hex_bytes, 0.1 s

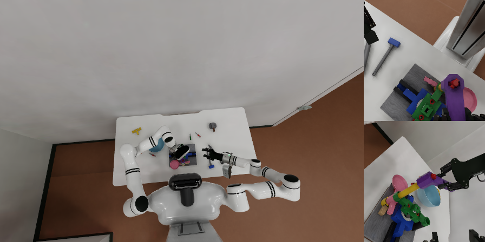R 149 1132 196, -82 47 32, -24 -79 56, 52. L -37 1166 185, 17 97 -18, -74 0 -67, 26. Camera 1396, -1 93 36, 100 1 0

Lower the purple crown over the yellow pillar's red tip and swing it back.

8008008008008008001B07FD7D68027C38028DCFFF
